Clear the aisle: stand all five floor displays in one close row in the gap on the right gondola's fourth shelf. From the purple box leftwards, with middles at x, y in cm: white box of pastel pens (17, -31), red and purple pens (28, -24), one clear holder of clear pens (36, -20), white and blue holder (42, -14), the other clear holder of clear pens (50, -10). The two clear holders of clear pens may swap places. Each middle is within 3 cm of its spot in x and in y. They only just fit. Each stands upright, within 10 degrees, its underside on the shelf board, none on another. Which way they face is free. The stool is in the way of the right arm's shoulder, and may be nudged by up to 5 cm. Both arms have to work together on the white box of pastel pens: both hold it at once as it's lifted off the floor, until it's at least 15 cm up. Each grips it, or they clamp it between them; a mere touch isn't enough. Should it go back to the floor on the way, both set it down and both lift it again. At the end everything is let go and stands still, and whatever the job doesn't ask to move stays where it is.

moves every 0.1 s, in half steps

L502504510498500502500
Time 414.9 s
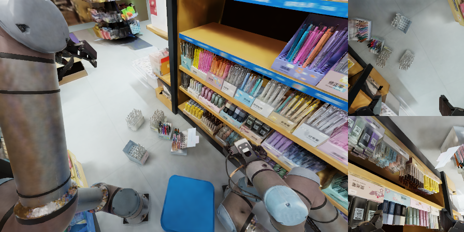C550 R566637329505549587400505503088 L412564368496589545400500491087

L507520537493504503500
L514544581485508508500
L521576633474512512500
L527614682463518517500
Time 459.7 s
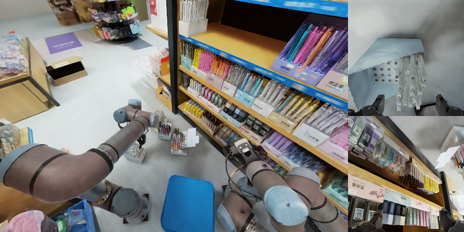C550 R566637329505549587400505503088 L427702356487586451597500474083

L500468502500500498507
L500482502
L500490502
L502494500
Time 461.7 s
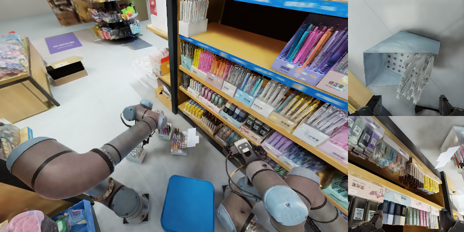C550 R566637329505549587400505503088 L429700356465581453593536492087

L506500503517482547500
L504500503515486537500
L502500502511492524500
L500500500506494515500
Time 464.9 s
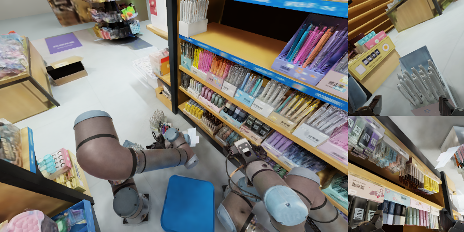C550 R566637329505549587400505503088 L440706351408539496518552583087

L524498504568510518500
L523498506565512514500
L521498505561512511500
L521498505555512508500
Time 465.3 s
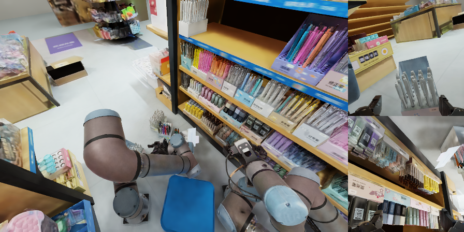C550 R566637329505549587400505503088 L443706352405530512520525595087

L519498505550512505500
L518498503544512505500
L516498502536510503500
L512498502530508502500
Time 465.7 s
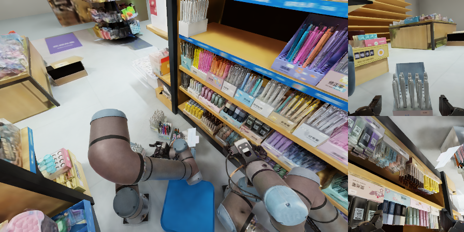C550 R566637329505549587400505503088 L445706352405525522524507597087

L510498501520506501500
L506498501514504500500
L504500501508502499500
hold
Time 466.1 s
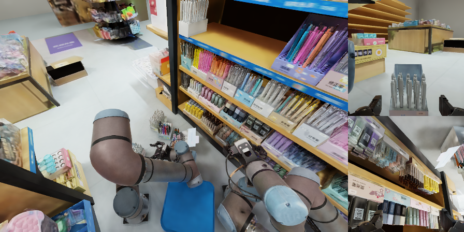C550 R566637329505549587400505503088 L446705352406522525526500597087

hold
hold
hold
L490506502
L479512505
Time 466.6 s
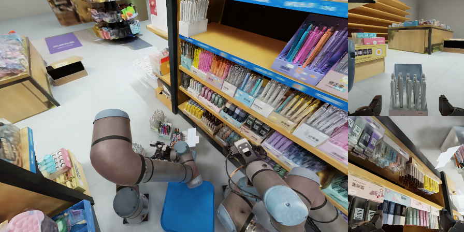C550 R566637329505549587400505503088 L446706352406522526526499597087

L469516507
L462520509
L466518509
L464518509
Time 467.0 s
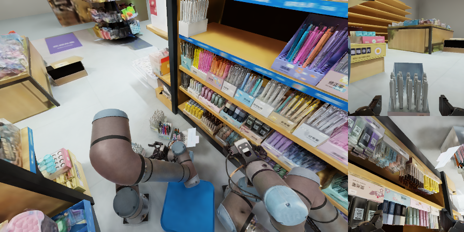C550 R566637329505549587400505503088 L443708353406522526526499597087

L462520509
L460520510498502500500
L460522510
L464518509
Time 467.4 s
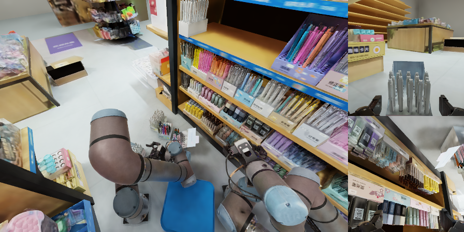C550 R566637329505549587400505503088 L438710354406523526527500596087

L464514509
L466508509
L466504509
L468502509
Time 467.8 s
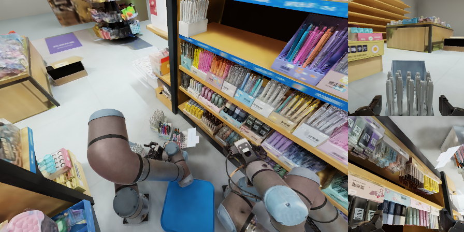C550 R566637329505549587400505503088 L434712355406523526527500596087

L471500508
L475500506
L477500507
L479500505
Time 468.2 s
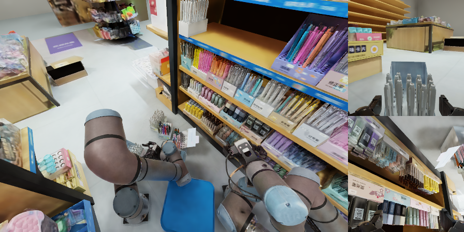C550 R566637329505549587400505503088 L431712356406523526527500596087

L479500505
L481500505
L483500506
L485500504
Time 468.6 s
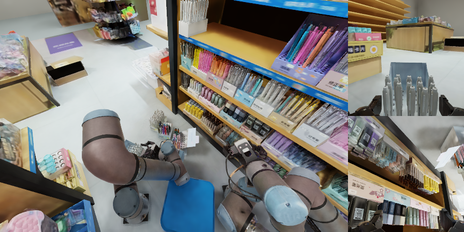C550 R566637329505549587400505503088 L429712357406523526527500596087

L487500504
L488500502
L490500502
L490500502
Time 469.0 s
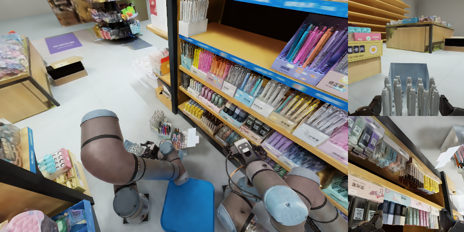C550 R566637329505549587400505503088 L427712357406523526527500596087

L490498502
L491498503
L491498503
L491500503
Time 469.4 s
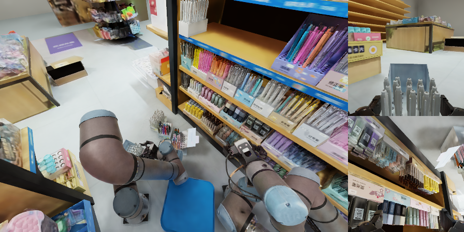C550 R566637329505549587400505503088 L426712358406523526527500596087

L491500503
L491500503
L491500503
L490500502
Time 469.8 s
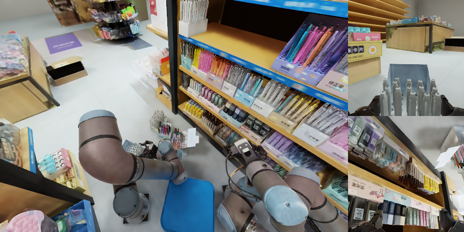C550 R566637329505549587400505503088 L425712358406523526527500596087

L492500501
L494500501500500500460
L496500499500500500460
L498500500500500500460
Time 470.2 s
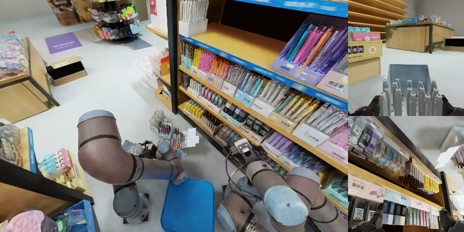C550 R566637329505549587400505503088 L424712358406523526527500596080

hold
L498500500500500500460
L498498500500498500460
L500498500500500500460
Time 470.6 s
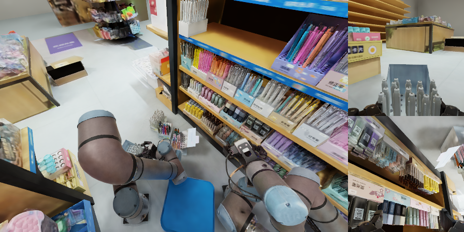C550 R566637329505549587400505503088 L424712358406523526527500596073

hold
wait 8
L506458515500506500490
L514416530500514500490
L524380554500524500490
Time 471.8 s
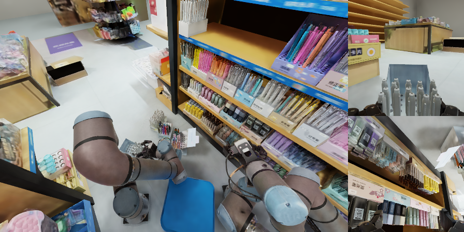C550 R566637329505549587400505503088 L425708360407523528529500596073

L534356572500530502490
L540344585500534502490
L532378568500526502490
L536376572500526500490
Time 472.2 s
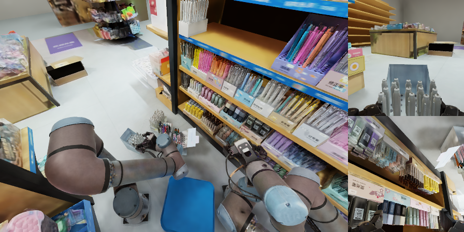C550 R566637329505549587400505503088 L429691368411522540541500591073

L537374574500524500490
L544364583500526500490
L549352590502528500490
L538384572502522500490
